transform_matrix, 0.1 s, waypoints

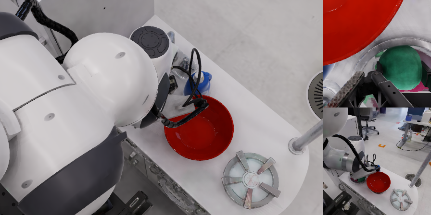R 557 93 15, 0 6 -100, -90 43 3, 54. Camera 322 -206 1036, 23 24 -94, 72 -69 0
matrix: -0.435 -0.900 -0.002 0.557 -0.899 0.435 0.058 0.093 -0.051 0.027 -0.998 0.015; gripper: 0.054

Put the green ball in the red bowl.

matrix: -0.441 -0.898 -0.005 0.555 -0.897 0.440 0.050 0.085 -0.042 0.027 -0.999 0.085; gripper: 0.013
